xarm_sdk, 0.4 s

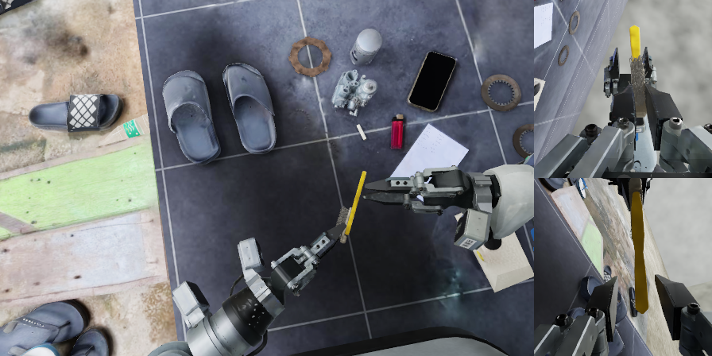R 334 -21 263, 21 96 -17, 37 9 93, 32. L 288 42 278, 49 -86 -11, 36 9 93, 10. Camera 323 139 714, 14 -2 -99, -19 -98 -1
right.set_servo_cartesian([334.2, -21.2, 263.2, 100.5, -19.6, 164.3])
right.set_gripper_position(271)
left.set_servo_cartesian([288.4, 42.2, 278.5, 96.5, 21.0, 32.0])
left.set_gripper_position(83)

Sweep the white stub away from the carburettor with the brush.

right.set_servo_cartesian([337.1, -12.6, 261.3, 100.5, -19.4, 164.5])
right.set_gripper_position(0)
left.set_servo_cartesian([286.1, 40.5, 277.6, 96.6, 20.9, 31.6])
left.set_gripper_position(0)
